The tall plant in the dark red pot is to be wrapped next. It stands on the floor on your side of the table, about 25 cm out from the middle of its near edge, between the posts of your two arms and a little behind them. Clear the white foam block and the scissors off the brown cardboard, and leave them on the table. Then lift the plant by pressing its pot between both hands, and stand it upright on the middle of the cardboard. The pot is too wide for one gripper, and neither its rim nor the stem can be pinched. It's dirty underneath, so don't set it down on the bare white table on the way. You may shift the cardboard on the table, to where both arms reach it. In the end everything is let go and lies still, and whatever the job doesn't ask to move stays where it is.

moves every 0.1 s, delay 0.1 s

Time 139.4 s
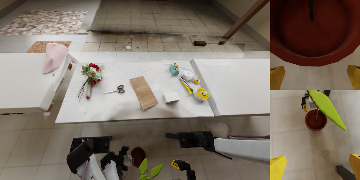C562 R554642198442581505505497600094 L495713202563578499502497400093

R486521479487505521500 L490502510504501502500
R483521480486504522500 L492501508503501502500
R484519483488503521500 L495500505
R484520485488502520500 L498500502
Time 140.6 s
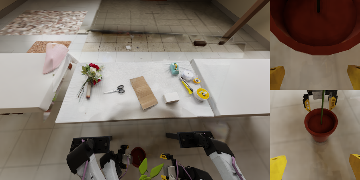C562 R549679197422563501504503600094 L492713205561579501501501400093

R478522494495498509500
R478523493496497507500
R478522493496497505500
R479525495497496502500
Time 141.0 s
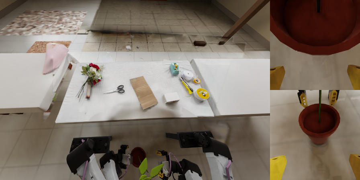C562 R544691200421561501504503600094 L492713205561579501501501400093

R479526495498494499500
R479526496499494498500
R480523498500495498500
R481519497500495500500
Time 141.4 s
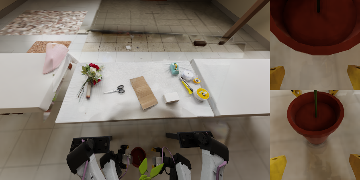C562 R539703203424565501503501600094 L492713205561579501501501400093

R483516497500496500500
R485512498500496501500
R487508498500497501500
R488505498500497502500
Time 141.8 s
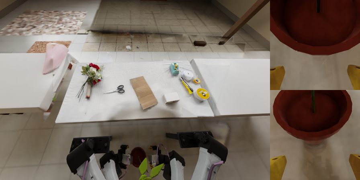C562 R535710204427568501501500600094 L492713205561579501501501400093

R489503497499498503500
R490502498499499503500
R490501498499499503500
R489501498499500503500
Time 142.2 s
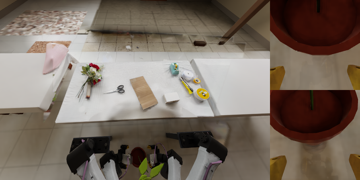C562 R533713205428570500499499600094 L492713205561579501501501400093

R489502498499500503500
R491500499499500503500
R495499499500499503500
R496497499500499503500
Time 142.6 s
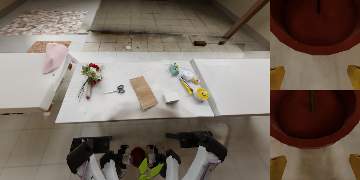C562 R531714205429570500499499600094 L492713205561579501501501400093

R496496498500500504500
R495496497499500504500
R495495498499500504500
R495495498499500504500
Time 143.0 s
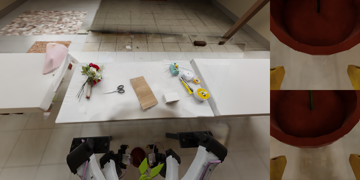C562 R532715205429570500499499600094 L492713205561579501501501400093

R496495498499501504500
R496496499500501503500
R497497500
R498498501
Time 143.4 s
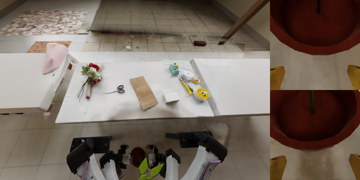C562 R531714205427569499499500600094 L492713205561579501501501400093

hold
hold
hold
hold
